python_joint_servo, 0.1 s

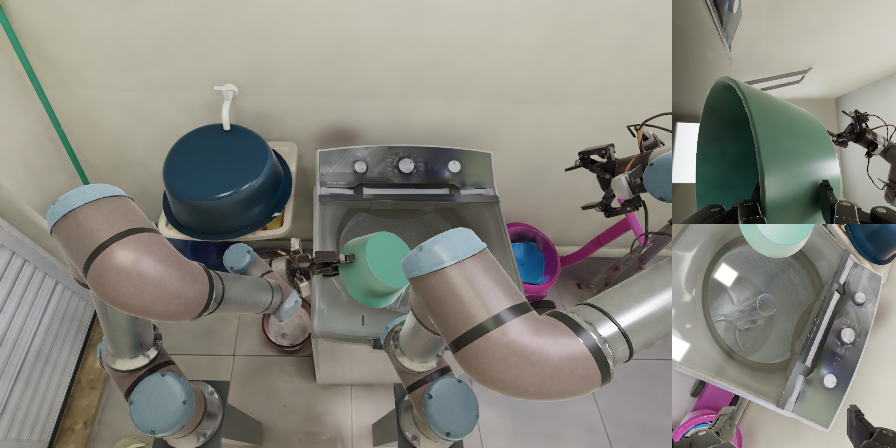R joints 25 -94 84 -77 -60 -6, 428 -591 1309, 43 25 -87, 75 43 50, 88. L joints 46 -71 134 -75 131 -94, 357 -101 1055, 7 -99 16, -7 15 99, 46. Camera -92 -37 1941, 54 -2 -84, 1 -100 3
right.servo_j([0.436, -1.637, 1.473, -1.340, -1.047, -0.096])
right.gripper.move(0.088)
left.servo_j([0.807, -1.240, 2.337, -1.311, 2.280, -1.648])
left.gripper.move(0.046)

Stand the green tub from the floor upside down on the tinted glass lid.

left.servo_j([0.851, -1.289, 2.293, -0.970, 2.325, -1.484])
left.gripper.move(0.057)
